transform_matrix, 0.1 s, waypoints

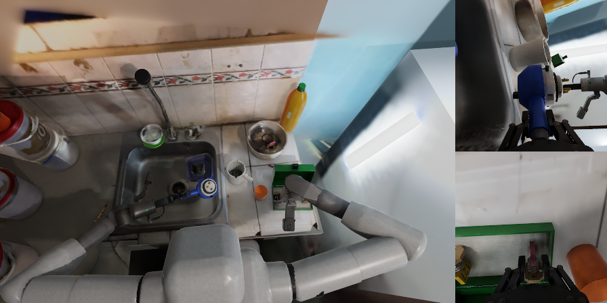R 296 -285 202, 10 0 -100, 7 100 1, 22. L 337 120 274, 33 -91 -26, -15 -33 93, 24. Camera 42 -45 1238, 45 -2 -89, -8 -100 -2
right matrix: -0.992 0.075 0.098 0.296 0.075 0.997 -0.001 -0.285 -0.097 0.006 -0.995 0.202; gripper: 0.022
left matrix: 0.931 -0.148 0.334 0.337 0.272 -0.327 -0.905 0.120 0.243 0.933 -0.264 0.274; gripper: 0.024

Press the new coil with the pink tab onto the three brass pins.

right matrix: -0.992 0.079 0.096 0.296 0.079 0.997 -0.007 -0.285 -0.096 0.001 -0.995 0.184
left matrix: 0.931 -0.149 0.332 0.337 0.270 -0.327 -0.906 0.120 0.244 0.933 -0.264 0.274; gripper: 0.000
